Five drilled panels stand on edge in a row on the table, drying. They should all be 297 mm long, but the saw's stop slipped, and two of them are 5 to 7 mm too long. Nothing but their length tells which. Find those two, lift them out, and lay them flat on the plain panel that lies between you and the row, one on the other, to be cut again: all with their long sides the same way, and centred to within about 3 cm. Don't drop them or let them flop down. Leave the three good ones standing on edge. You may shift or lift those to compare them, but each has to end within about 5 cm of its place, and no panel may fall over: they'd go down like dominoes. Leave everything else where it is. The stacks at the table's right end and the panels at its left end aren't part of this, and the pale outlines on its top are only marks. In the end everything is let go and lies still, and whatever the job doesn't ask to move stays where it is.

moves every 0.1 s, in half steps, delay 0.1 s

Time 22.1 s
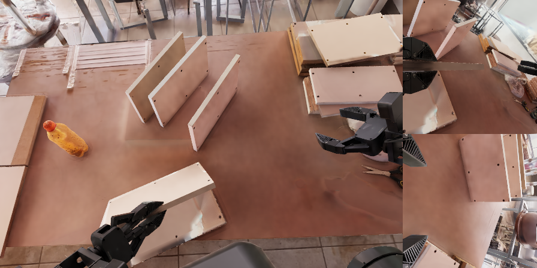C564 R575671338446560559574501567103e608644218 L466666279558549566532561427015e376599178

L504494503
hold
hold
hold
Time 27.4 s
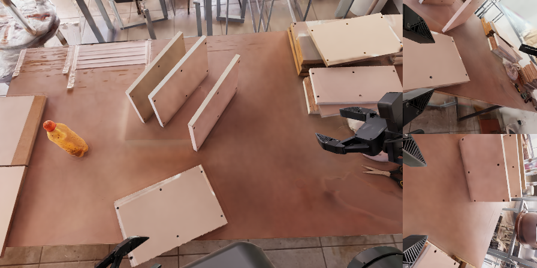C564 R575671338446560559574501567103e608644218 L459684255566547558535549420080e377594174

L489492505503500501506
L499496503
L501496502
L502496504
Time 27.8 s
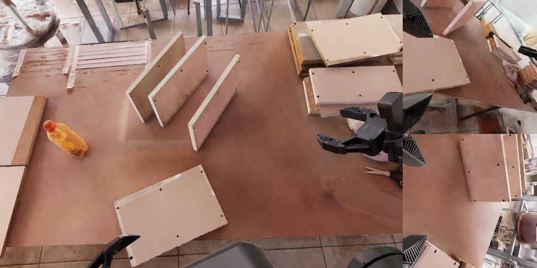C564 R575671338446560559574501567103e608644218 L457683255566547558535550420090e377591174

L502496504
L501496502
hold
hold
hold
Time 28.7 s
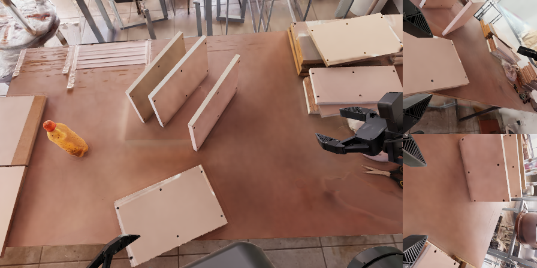C564 R575671338446560559574501567103e608644218 L457682255566547559535550421090e377591174

hold
hold
hold
hold
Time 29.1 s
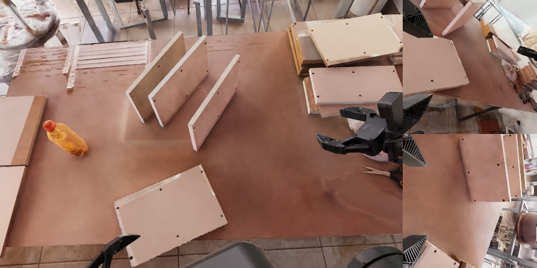C564 R575671338446560559574501567103e608644218 L457682255566547559535550421090e377591174

hold
hold
hold
hold
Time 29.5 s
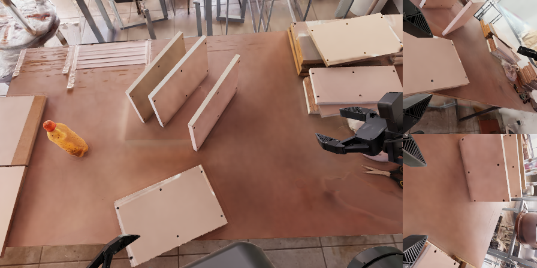C564 R575671338446560559574501567103e608644218 L457682255566547559535550421090e377591174

done
